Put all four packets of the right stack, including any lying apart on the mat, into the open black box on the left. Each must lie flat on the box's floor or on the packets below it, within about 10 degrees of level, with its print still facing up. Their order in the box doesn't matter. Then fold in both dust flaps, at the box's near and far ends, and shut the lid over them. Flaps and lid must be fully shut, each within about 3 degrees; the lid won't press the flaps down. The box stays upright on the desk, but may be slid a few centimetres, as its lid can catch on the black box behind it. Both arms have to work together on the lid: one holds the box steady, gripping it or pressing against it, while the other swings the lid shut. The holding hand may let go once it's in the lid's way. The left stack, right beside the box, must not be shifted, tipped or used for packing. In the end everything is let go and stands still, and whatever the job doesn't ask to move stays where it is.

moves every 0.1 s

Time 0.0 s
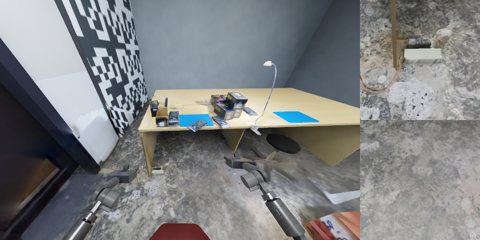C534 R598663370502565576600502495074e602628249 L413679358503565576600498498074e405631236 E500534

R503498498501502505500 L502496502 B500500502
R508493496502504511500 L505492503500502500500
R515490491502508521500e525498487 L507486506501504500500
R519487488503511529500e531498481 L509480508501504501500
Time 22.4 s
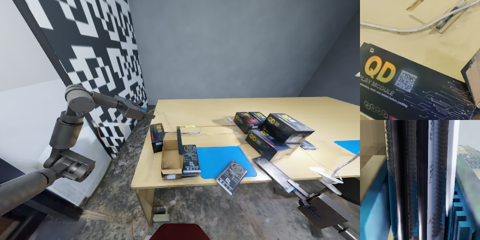C535 R645652318465500594500400500019e616632223 L452577376550561562571512431074e391584302 E500534

R500500500500500500481
R500500500500500500481
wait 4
R500495500
R500490500
R499480499
R497472499e499497480
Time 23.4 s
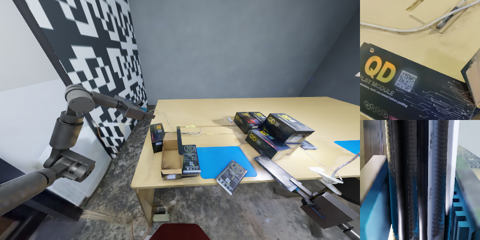C535 R644646318465500594500400500019e615632221 L452577376550561562571512431074e391584302 E500534

R497471499e502495478
R497473498
R498479499
R499486500
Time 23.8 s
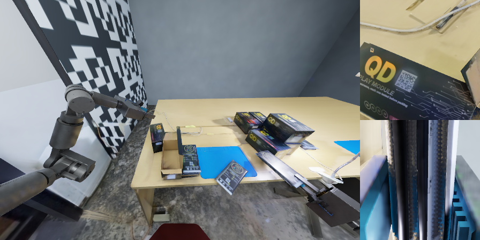C535 R644636317465500594500400500019e615631215 L452577376550561562571512431074e391584302 E500534

R499494500
hold
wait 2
B498505497
B496510494
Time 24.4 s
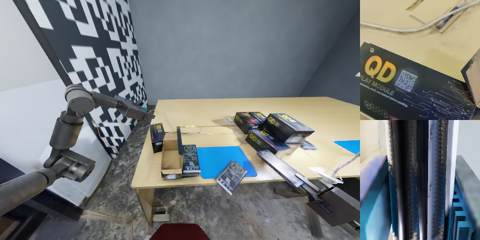C534 R646632317467500594500400500019e616628214 L455574378551561561570512430074e393581305 E500534

B495514492
B493517492
B493517491
B493517491
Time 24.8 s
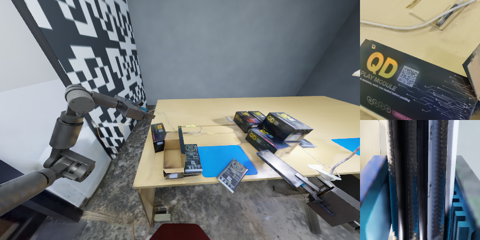C534 R644630316466500594500400500019e615625214 L453572377551561561570512430074e392578303 E500534

B493517491
B493517491
B493517491
B493517490
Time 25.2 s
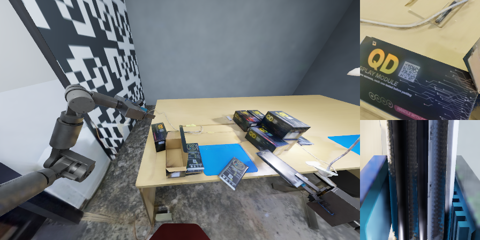C534 R648631314465500594500400500019e620626210 L457573373550561562571512431074e396580299 E500534

B493517490
B493517490
B493517491
B493517491
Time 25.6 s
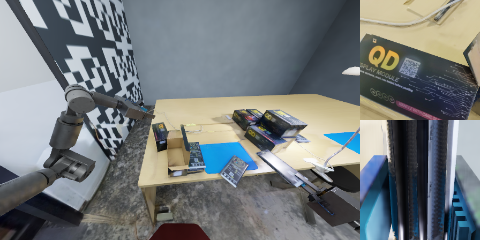C534 R650631320465500594500400500019e622627217 L458574378550561562571512431074e397580303 E500534

B493517491
B493517491
B493517491
B493517491
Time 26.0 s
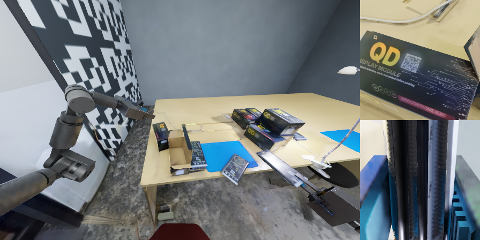C533 R650631326463500593500400500019e624626223 L457573381549561563573512432074e398579306 E500534

B493517490
B493516490
B493516490
B493516491
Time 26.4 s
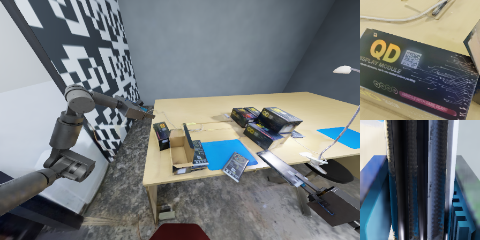C534 R646633317466500594500400500019e617628214 L455575378551561561570512430074e393581304 E500534

B493517491
B493517491
B493517491
B493517490
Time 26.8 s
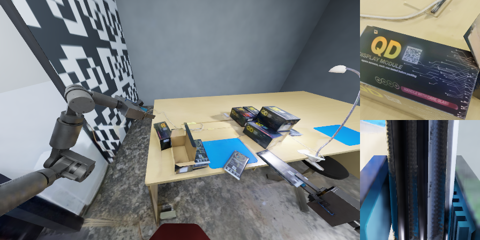C534 R648632318466500594500400500019e619628215 L457574378551561561570512430074e395581305 E500534

B493517490
B493517491
B493517491
B493517491
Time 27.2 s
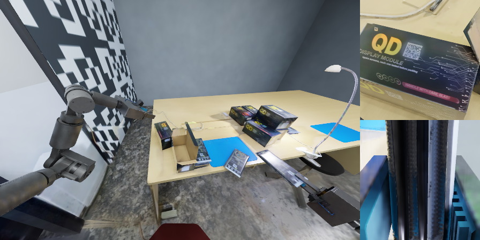C534 R647633318466500594500400500019e618629214 L456575377550561561571512430074e394582303 E500534

B493517491
B493517490
B493516491
B493516491
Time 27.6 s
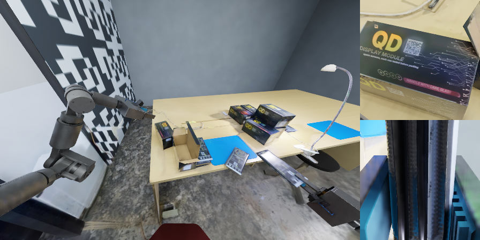C534 R648633318465500594500400500019e620629215 L456575376550561562571512431074e395582302 E500534

B492516491
B493517491
B493517490
B493517490
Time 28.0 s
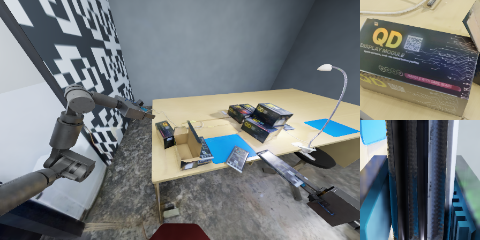C534 R648628318466500594500400500019e619624215 L456570377550561561571512430074e395577304 E500534

B493517491
B493517491
B493517491
B493517490
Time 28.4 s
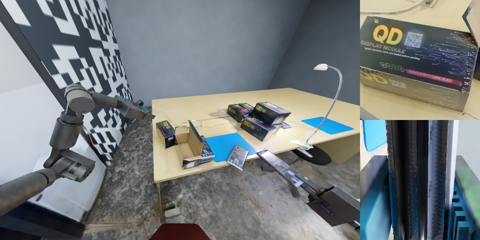C534 R647632317466500594500400500019e617627214 L456574378551561561570512430074e394581305 E500534

B492516490
B492516491
B493516491
B493517491
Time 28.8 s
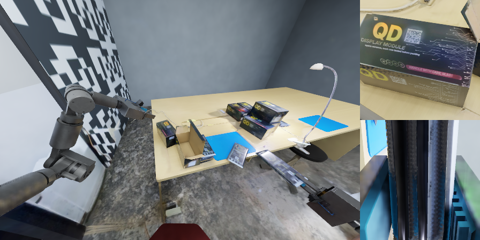C534 R647631316465500594500400500019e619627212 L455573374550561562571512431074e394580300 E500534

B493517491
B493517491
B493517490
B493517490
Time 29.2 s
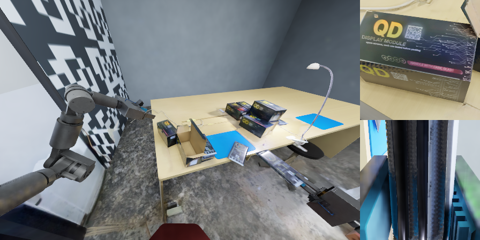C533 R648630319466500594500400500019e619626216 L456572379550561562571512430074e395579305 E500534

B493517490
B493516491
B493516491
B493516491
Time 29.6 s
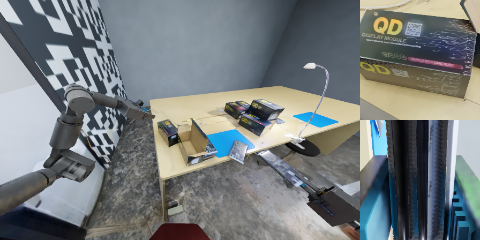C534 R646632322465500594500400500019e618628219 L454574381550561562571512431074e394581307 E500534

B494512493
B496508496
hold
hold
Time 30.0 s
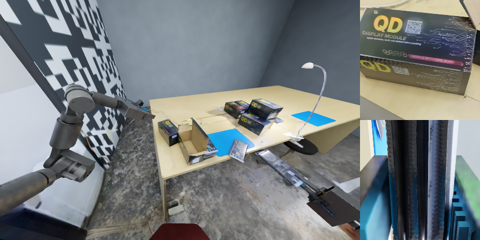C534 R649631318466500594500400500019e620627215 L458574377550561562571512430074e397580303 E500534

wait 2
R497500505500501500490
R494501511500502500490
R487503520500504500490
R481503528500506500490
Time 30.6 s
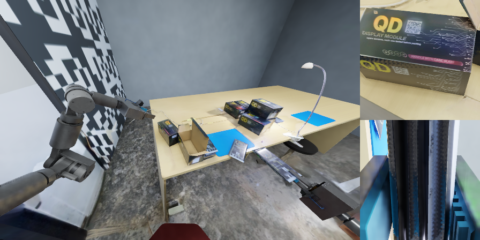C534 R646632324470500595500400500019e615629217 L458574377550561562571512430074e397580303 E500534

R475504537500508501490
R471505543501509501490
R465506542501512500490
R461507539500515500490
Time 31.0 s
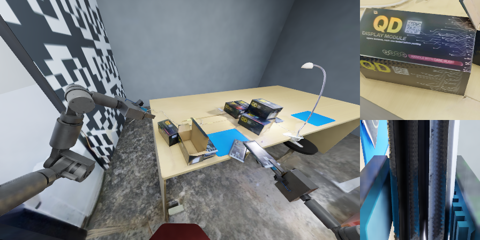C534 R633634342487500599500400500019e596633222 L458574377550561562571512430074e397580303 E500534

R457507530500519501490
R454507522501523501490
R454507512500524501490
R456506504500524502490e467485473
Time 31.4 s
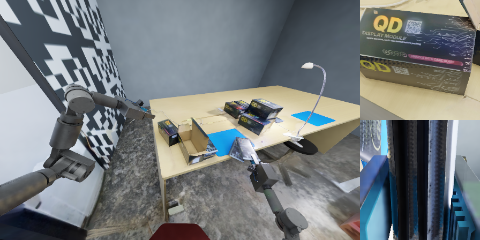C534 R614637351521499598500400499019e567630222 L458574377550561562571512430074e397580303 E500534

R458506500500524500490
R457508498499524500490
R464511499499521501490
R473512500499516500490
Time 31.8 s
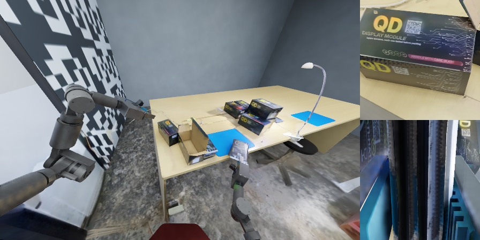C534 R599642351551501586500400501019e566628221 L458574377550561562571512430074e397580303 E500534

R488511502500508500490
R499511503
R502506501e516505505
Re514504502
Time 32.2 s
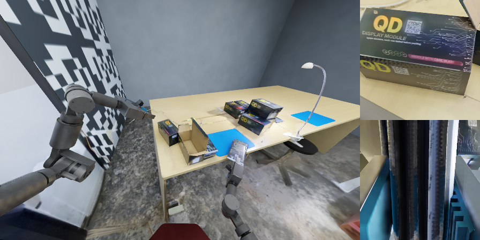C534 R597645351555501584501400501019e569630226 L458574377550561562571512430074e397580303 E500534

hold
hold
hold
hold
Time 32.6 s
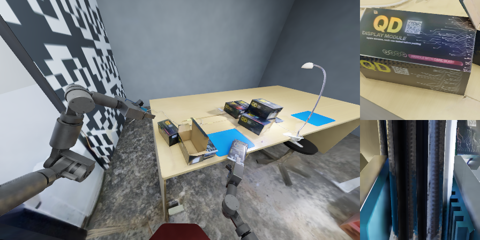C534 R597645351555501584501400501019e570630226 L458574377550561562571512430074e397580303 E500534

hold
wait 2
R500501504
R500502508
R502501509e514504512
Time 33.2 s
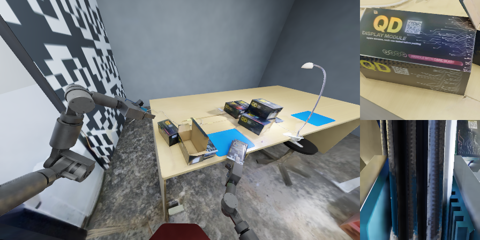C534 R597646353555501584501400501019e571630229 L458574377550561562571512430074e397580303 E500534

R503500509e519505512
R504500509
R504500508
R503500504
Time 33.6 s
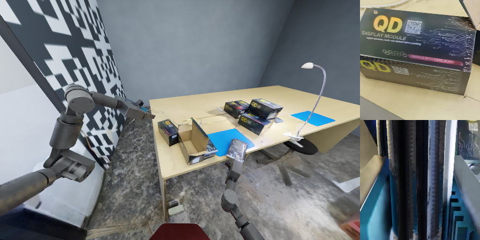C534 R598646357555501584501400501019e575631233 L458574377550561562571512430074e397580303 E500534

Re508501502
Re507501501
hold
hold
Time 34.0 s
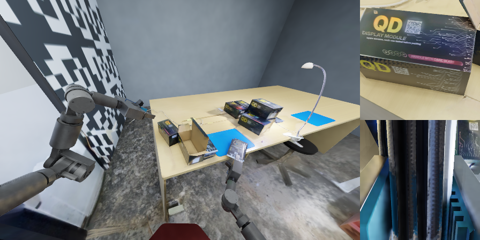C534 R599646357555501584501400501019e577632233 L458574377550561562571512430074e397580303 E500534

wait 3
R499500500500499499514
R499500500500499499513
hold
hold
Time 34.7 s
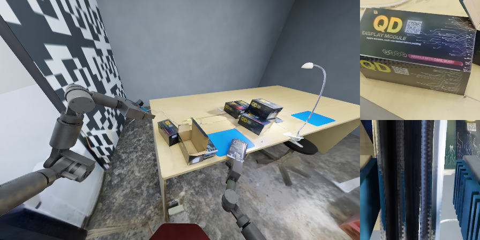C534 R599646357554500584500400500032e577632233 L458574377550561562571512430074e397580303 E500534

hold
hold
R503502497500500500526
R506504494500500500526
R510504501500500500506
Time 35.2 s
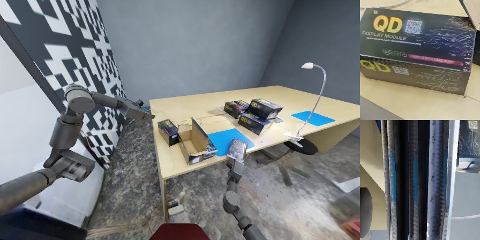C534 R600647356554500584500400500057e579632232 L458574377550561562571512430074e397580303 E500534

R513502508e518502511
R511500510e519502513
R509499511
R504499506500500500460
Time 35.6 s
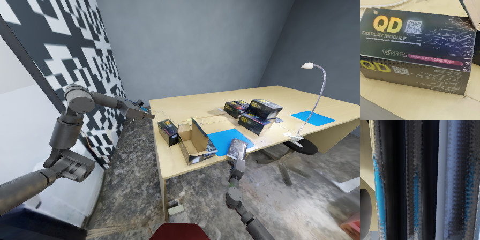C534 R604646360554500584500400500045e584632236 L458574377550561562571512430074e397580303 E500534

R501500501500500500460
R500501500500500500466
R500500500500500500473
R500500500500500500474
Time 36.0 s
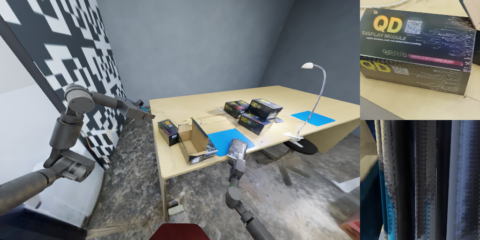C534 R605647360554500584500400500026e585632236 L458574377550561562571512430074e397580303 E500534

R500500500500500500474
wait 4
R500493501498498497490
R500486502497495494490
R502478505495490487490
R504471507493486479490
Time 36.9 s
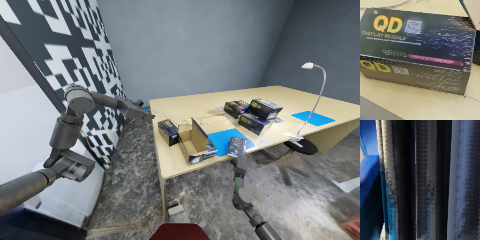C534 R605640362544499590483402507025e591632232 L458574377550561562571512430074e397580303 E500534

R505475509495483471490
R506483511497480466490
R507486512497479463490
R506486512497479462490
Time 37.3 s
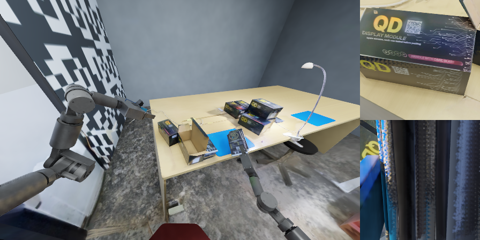C534 R607632366511490599435424499025e615628230 L458574377550561562571512430074e397580303 E500534

R506487512498479462490
R508487512498479462490
R508489511499480462490
R507491510500481464490
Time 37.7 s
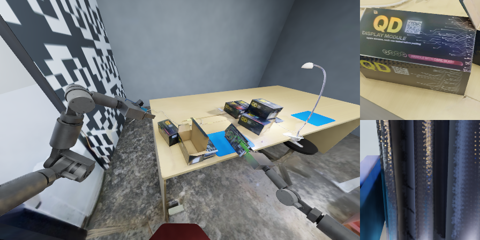C534 R609628371474497597409469474025e640613237 L458574377550561562571512430074e397580303 E500534

R506498508504485470490
R505504506508489476490
R502507503506493485490
R501506502503497494490
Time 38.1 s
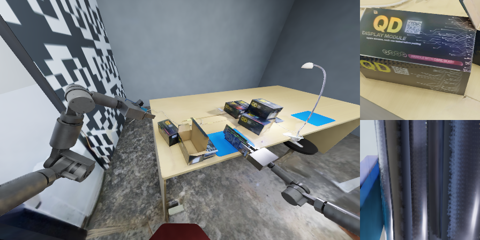C534 R611631373460501592408499460025e649602245 L458574377550561562571512430074e397580303 E500534

R499504501501499498514
R499500501500500500508
hold
hold
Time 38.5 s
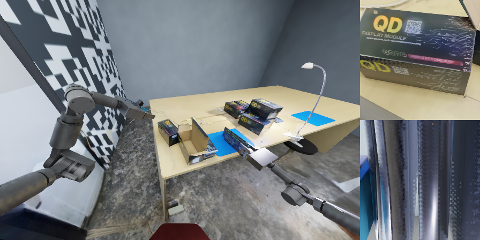C534 R611631374460500592408500460034e649602246 L458574377550561562571512430074e397580303 E500534

hold
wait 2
R500505500
R500510500
R499514500
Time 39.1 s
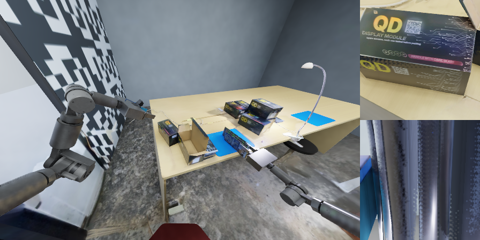C534 R611633374460500592408500460033e648603247 L458574377550561562571512430074e397580303 E500534

R499518501
R499515501
R498510500
R499505500500499500467
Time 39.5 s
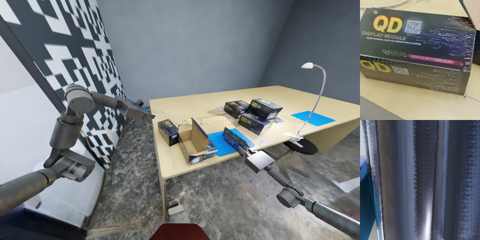C534 R611639374460500591409500460029e645606248 L458574377550561562571512430074e397580303 E500534

R500501500500500500467
R500500500500500500474
R500501500500500500474
R500500500500500499474
